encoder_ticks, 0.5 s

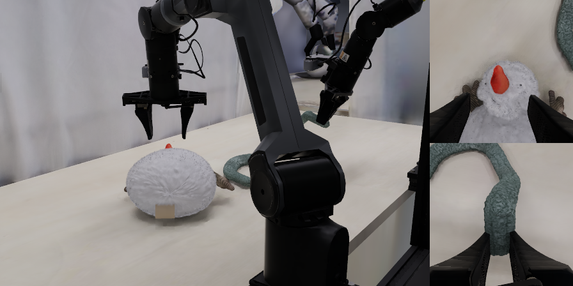R joints 16 71 -32 -3 33 6, 248 -244 134, 39 7 -92, 20 -98 1, 19. L joints -26 123 -104 -8 65 30, 428 82 133, 13 -18 -97, -79 -61 1, 61. Camera -272 784 370, 61 -75 -26, -77 -63 0
2226,2852,1680,2010,2427,2116,19,1754,3447,870,1956,2786,2392,61

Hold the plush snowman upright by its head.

2226,2852,1680,2010,2427,2116,0,1739,3513,817,1982,2807,2363,48
